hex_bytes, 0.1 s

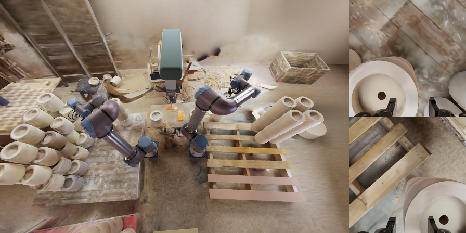R 586 989 825, -1 100 -1, -71 0 71, 45. L -807 1109 611, 0 100 1, -71 0 -71, 46. Camera 1403, 0 86 52, 100 0 0

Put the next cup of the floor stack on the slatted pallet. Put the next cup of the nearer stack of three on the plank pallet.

7FF7FE8118008008007B780080282F8008008007B7
